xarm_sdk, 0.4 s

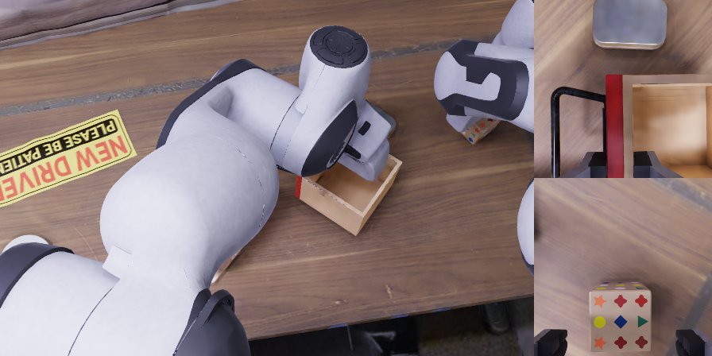R 599 -438 84, 0 -2 -100, 47 -88 2, 77. L 551 -140 106, -2 0 -100, -71 -71 2, 15. Camera 152 12 1018, 37 -6 -93, -16 -99 0
right.set_servo_cartesian([599.0, -437.5, 84.2, 178.7, 0.4, 28.2])
right.set_gripper_position(843)
left.set_servo_cartesian([551.1, -140.3, 106.1, 179.1, 0.9, -45.2])
left.set_gripper_position(162)

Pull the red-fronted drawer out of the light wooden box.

right.set_servo_cartesian([598.7, -434.7, 89.9, 179.9, -0.2, 28.2])
left.set_servo_cartesian([553.8, -143.2, 109.1, 180.1, 0.0, -44.4])
left.set_gripper_position(106)
